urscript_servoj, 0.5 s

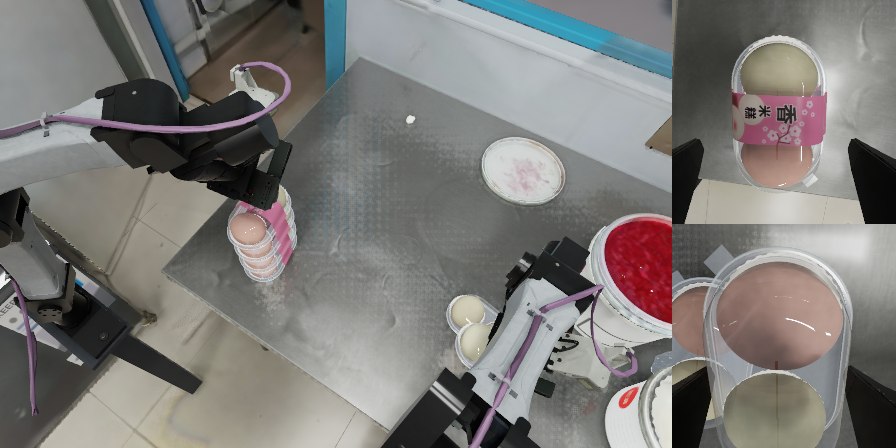R joints -9 110 91 -70 22 79, 350 -398 106, -4 -38 -92, -100 -3 6, 77. L joints -46 104 113 -76 -30 -48, 315 76 259, 60 10 -79, 15 -99 -1, 87. Camera 63 -255 823, 41 27 -87, 55 -83 0
servoj([-0.1556, 1.9262, 1.5847, -1.2142, 0.3894, 1.3722]) # right
rq_move(28) # right
servoj([-0.7997, 1.8149, 1.9774, -1.3187, -0.5267, -0.8303]) # left
rq_move(1) # left

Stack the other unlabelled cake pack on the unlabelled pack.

servoj([-0.0708, 2.1066, 1.8778, -1.3857, 0.4284, 1.6487]) # right
rq_move(44) # right
rq_move(0) # left
